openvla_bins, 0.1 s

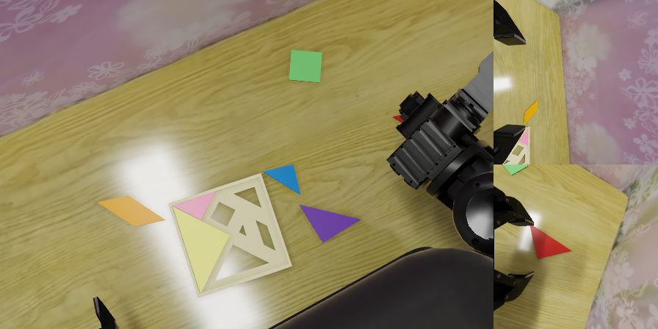R 245 -43 1018, 25 -10 96, 70 70 -11, 70. L -216 158 875, -25 -69 68, 95 -30 4, 107. Camera 1080, 0 -16 -99

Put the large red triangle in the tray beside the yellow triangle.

132 128 135 121 124 152 166 128 128 128 128 128 128 255
